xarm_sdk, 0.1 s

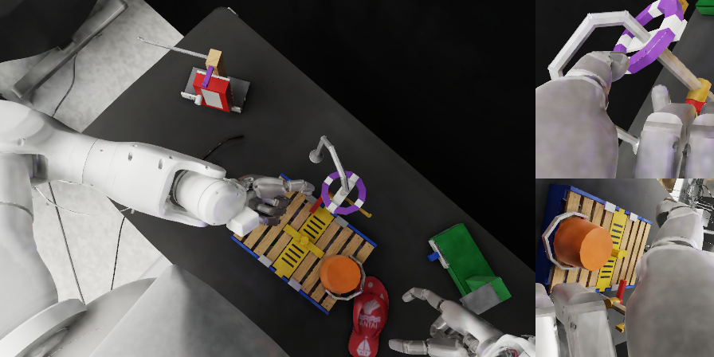R 348 -230 242, -63 37 -69, -76 -8 65, 94, tips -57 -47 198, -57 -158 195, -19 -80 96, 0 -82 92, 20 -87 81. L 423 65 209, 61 -79 0, 0 0 -100, 32, tips -43 81 196, -42 121 198, -17 78 100, 1 80 93, 21 83 84. Camera 261 25 998, 15 14 -98, 68 -73 0
right.set_servo_cartesian([348.2, -230.3, 241.9, 136.8, 19.1, -101.1])
right.set_gripper_position(850)
right.move_thumb(-57.2, -47.1, 197.5)
right.move_index(-56.6, -157.8, 195.4)
right.move_middle(-19.2, -79.7, 96.3)
right.move_ring(0.2, -82.2, 92.4)
right.move_little(20.0, -87.5, 80.8)
left.set_servo_cartesian([422.9, 64.8, 209.3, -89.8, -0.2, -142.1])
left.set_gripper_position(281)
left.move_thumb(-43.3, 80.7, 196.3)
left.move_index(-42.1, 120.7, 197.6)
left.move_middle(-16.7, 78.4, 100.4)
left.move_ring(1.2, 79.8, 92.9)
left.move_little(20.8, 82.6, 84.4)

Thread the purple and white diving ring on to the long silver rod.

right.set_servo_cartesian([348.2, -230.6, 241.8, 136.8, 19.1, -101.1])
left.set_servo_cartesian([426.9, 58.6, 207.5, -89.8, -0.2, -141.1])
left.set_gripper_position(273)
left.move_thumb(-43.7, 79.8, 196.6)
left.move_index(-42.1, 120.8, 197.6)
